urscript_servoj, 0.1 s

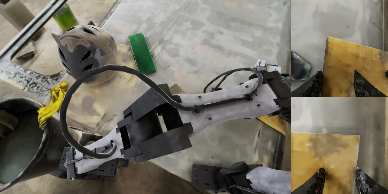R joints -59 98 56 -43 -27 -35, 218 -447 36, 42 16 -89, -33 -89 -31, 42. L joints -68 141 127 -44 -15 -51, 271 -310 81, 43 -36 -82, -28 -92 26, 42. Camera 53 0 552, 36 9 -93, 11 -99 -6
servoj([-1.0300, 1.7114, 0.9804, -0.7519, -0.4631, -0.6104]) # right
rq_move(141) # right
servoj([-1.1855, 2.4637, 2.2176, -0.7727, -0.2684, -0.8896]) # left
rq_move(140) # left

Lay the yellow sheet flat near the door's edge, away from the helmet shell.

servoj([-1.0529, 1.7729, 0.9369, -0.7525, -0.6009, -0.6711]) # right
rq_move(140) # right
servoj([-1.2233, 2.5418, 2.2301, -0.6977, -0.2274, -0.8537]) # left
rq_move(141) # left
